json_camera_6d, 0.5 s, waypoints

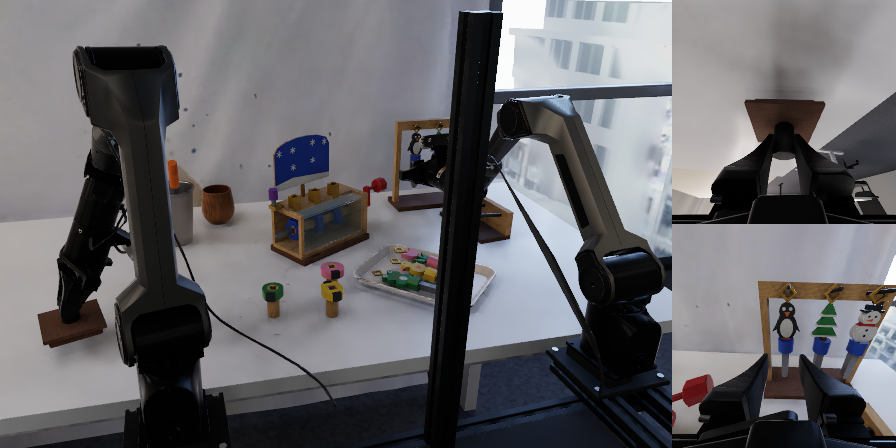R 202 -137 1331, -26 -29 92, 96 -11 24, 39. L -406 121 864, -36 92 15, 51 34 -79, 26. Camera 528, 0 -92 -40
{"right": {"position": [0.202, -0.137, 1.331], "rotation": [-0.029, -0.950, -0.311, 0.964, -0.109, 0.242], "gripper": 0.039}, "left": {"position": [-0.406, 0.121, 0.864], "rotation": [0.776, 0.208, 0.595, 0.515, 0.336, -0.789], "gripper": 0.026}}

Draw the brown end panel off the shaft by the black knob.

{"right": {"position": [0.202, -0.137, 1.331], "rotation": [-0.029, -0.950, -0.311, 0.964, -0.109, 0.242], "gripper": 0.039}, "left": {"position": [-0.404, 0.132, 0.870], "rotation": [0.771, 0.213, 0.600, 0.521, 0.331, -0.787], "gripper": 0.000}}
